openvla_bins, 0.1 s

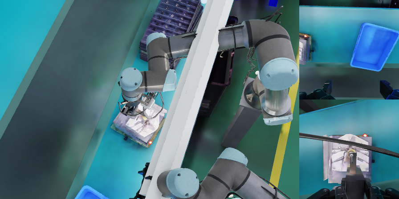R -67 30 1540, -2 33 94, -51 81 -29, 36. L -44 288 1229, -44 24 86, -30 87 -40, 88. Camera 1660, 0 -40 -92

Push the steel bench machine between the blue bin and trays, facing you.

128 128 128 128 128 127 1 128 128 128 128 128 128 255
